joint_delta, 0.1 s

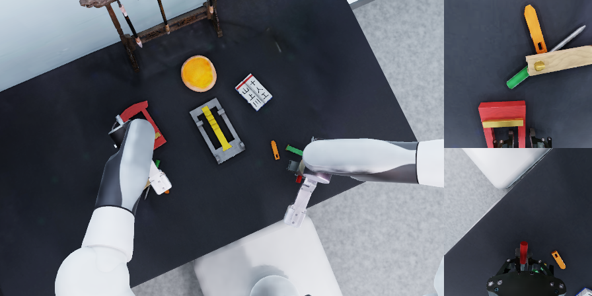R joints 95 42 -124 -106 4 12 57, 333 -162 45, -4 2 -100, 64 77 -1, 11. L joints -82 17 121 -42 28 -33 -39, 594 228 14, 25 7 -97, -23 97 0, 29. Camera 332 64 1274, 11 -4 -99, -34 -94 0

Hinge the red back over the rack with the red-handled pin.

R525509489514459400509489 L500500500500500500500501
